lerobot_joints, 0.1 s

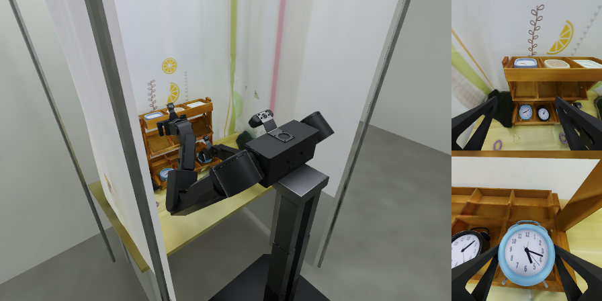R joints -36 -1 13 -47 -9 -12 31, 770 -151 74, 78 -2 -62, -3 -100 0, 87. L joints 43 -10 -29 103 10 26 -67, 693 111 418, 95 -11 -30, -11 -99 1, 99. Torso joints 40. Base. Camera -352 649 1045, 63 -54 -56, -65 -76 0
{"right_j1.pos": -36.2, "right_j2.pos": -1.1, "right_j3.pos": 13.0, "right_j4.pos": -47.1, "right_j5.pos": -8.5, "right_j6.pos": -11.8, "right_j7.pos": 30.9, "right_grip.pos": 87, "left_j1.pos": 42.9, "left_j2.pos": -10.1, "left_j3.pos": -28.8, "left_j4.pos": 102.9, "left_j5.pos": 10.5, "left_j6.pos": 26.3, "left_j7.pos": -66.7, "left_grip.pos": 99, "t1.pos": 40.0, "forward.pos": 0.0, "left.pos": 0.0, "turn_left.pos": 0.0}

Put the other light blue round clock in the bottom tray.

{"right_j1.pos": -37.4, "right_j2.pos": -1.1, "right_j3.pos": 12.9, "right_j4.pos": -44.3, "right_j5.pos": -9.0, "right_j6.pos": -11.4, "right_j7.pos": 31.3, "right_grip.pos": 70, "left_j1.pos": 42.9, "left_j2.pos": -10.1, "left_j3.pos": -28.8, "left_j4.pos": 102.9, "left_j5.pos": 10.5, "left_j6.pos": 26.3, "left_j7.pos": -66.7, "left_grip.pos": 100, "t1.pos": 40.0, "forward.pos": 0.0, "left.pos": 0.0, "turn_left.pos": 0.0}
